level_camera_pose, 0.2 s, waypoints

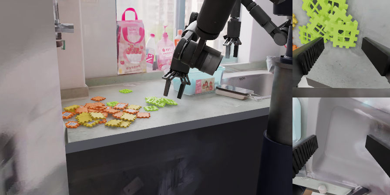R 460 272 1648, -2 100 -4, 70 4 71, 75. L 111 371 1252, -25 95 -17, 83 30 46, 66. Camera 409, 0 29 96, 100 0 0
R615568662498600496570504571075 L528593563475595483583530546066

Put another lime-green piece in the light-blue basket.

L528592563475595484584530546068
